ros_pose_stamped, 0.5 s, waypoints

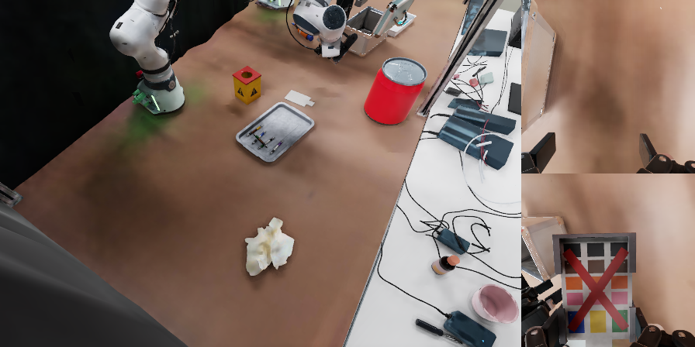R 495 1 173, -22 69 -69, -31 -72 -62, 77. L 475 199 128, 4 -16 -99, -2 -99 16, 87. Camera 841 -1129 868, -29 48 -83, 86 52 0
right_pose: {position: {x: 0.4946, y: 0.0010, z: 0.1729}, orientation: {x: -0.913, y: 0.106, z: 0.163, w: 0.359}}
right_gripper: {position: 0.0768}
left_pose: {position: {x: 0.4748, y: 0.1988, z: 0.1278}, orientation: {x: 0.996, y: -0.011, z: 0.021, w: 0.080}}
left_gripper: {position: 0.0874}

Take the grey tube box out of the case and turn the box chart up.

right_pose: {position: {x: 0.4831, y: 0.0043, z: 0.1112}, orientation: {x: -0.934, y: -0.286, z: 0.001, w: 0.215}}
right_gripper: {position: 0.0372}
left_pose: {position: {x: 0.4817, y: 0.2143, z: 0.1130}, orientation: {x: 1.000, y: 0.011, z: -0.002, w: 0.000}}
left_gripper: {position: 0.0876}
